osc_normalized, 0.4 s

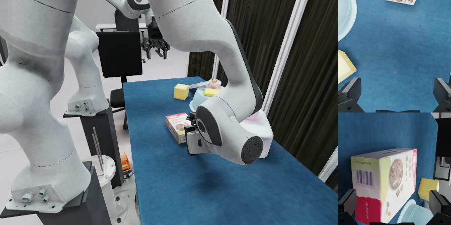R 435 -112 70, -18 87 -45, -9 44 89, 85. L 350 284 252, 3 -35 -94, -93 -35 10, 85. Camera 256 -666 501, 14 84 -52, 99 -16 1

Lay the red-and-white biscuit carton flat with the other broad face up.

[0.032, -0.133, 0.457, -0.284, -0.067, 0.003, -1.00, 0.000, 0.000, 0.000, 0.000, 0.000, 0.000, -1.00]
